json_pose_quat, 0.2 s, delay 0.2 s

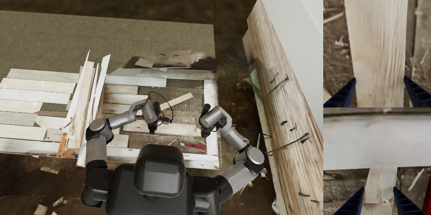R 375 -288 24, 0 -10 -100, -100 0 0, 48. L 389 35 17, 1 -16 -99, -100 -1 -1, 79. Camera 23 -27 1141, 42 2 -91, 9 -100 1
{"right": {"position": [0.375, -0.288, 0.024], "rotation": [0.035, 0.706, -0.706, 0.035], "gripper": 0.048}, "left": {"position": [0.389, 0.035, 0.017], "rotation": [0.054, 0.707, -0.703, 0.058], "gripper": 0.079}}

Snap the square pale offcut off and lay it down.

{"right": {"position": [0.376, -0.293, 0.044], "rotation": [0.041, 0.708, -0.703, 0.046], "gripper": 0.031}, "left": {"position": [0.388, 0.036, 0.016], "rotation": [0.053, 0.706, -0.703, 0.058], "gripper": 0.062}}
